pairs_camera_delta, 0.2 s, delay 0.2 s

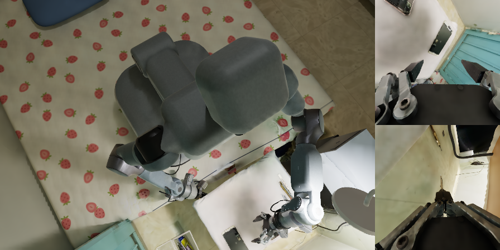R 162 430 1367, 80 39 47, 51 -1 -86, 2. L 290 472 1056, -47 55 69, -29 64 -71, 92. Camera 1516, 0 -22 -98

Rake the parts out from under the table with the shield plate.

R: position x=+52 y=+41 z=+14 rotation rx=-3.4 ry=+8.8 rz=+5.2 grip=-2 | L: position x=+0 y=+0 z=+0 grip=+1
